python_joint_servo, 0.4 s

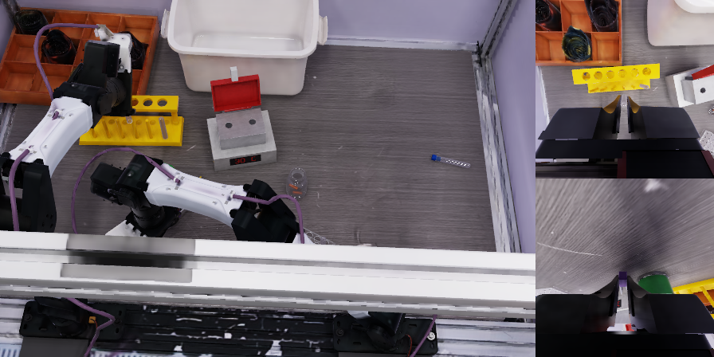R joints 68 150 139 -78 5 -75, 222 141 29, 8 0 -100, 59 81 4, 14. L joints -10 93 73 -25 -5 -6, 425 243 159, 69 -4 -72, -3 -100 2, 10. Camera -391 -88 1284, 50 2 -87, 5 -100 0
right.servo_j([1.194, 2.623, 2.432, -1.367, 0.086, -1.314])
right.gripper.move(0.014)
left.servo_j([-0.173, 1.631, 1.266, -0.442, -0.083, -0.111])
left.gripper.move(0.010)

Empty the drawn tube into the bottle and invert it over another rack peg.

right.servo_j([1.200, 2.665, 2.443, -1.400, 0.099, -1.321])
right.gripper.move(0.000)
left.gripper.move(0.000)
